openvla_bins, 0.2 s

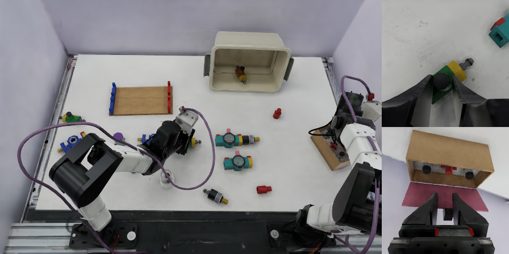R 504 34 963, 59 9 80, -52 -72 46, 26. L -16 39 1034, 47 -35 81, 84 47 -28, 23. Camera 954, 1 -52 -85

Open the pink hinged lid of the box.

135 125 128 128 128 128 67 128 128 128 128 128 128 0
